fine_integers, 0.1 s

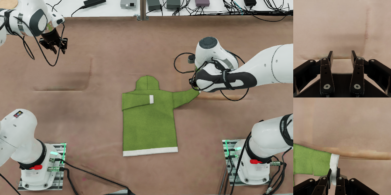R 320 -295 139, 1 -15 -99, 4 -99 15, 13. L 515 452 211, -1 -1 -100, -3 -100 1, 42. Camera -233 20 1125, 45 -2 -89, -3 -100 1
31983,-29458,13935,29898,561,149,1310,51523,45210,21142,31308,-523,-117,4173

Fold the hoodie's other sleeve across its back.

31456,-24342,19169,29101,301,71,4,51524,45217,21142,31312,-526,-116,4207
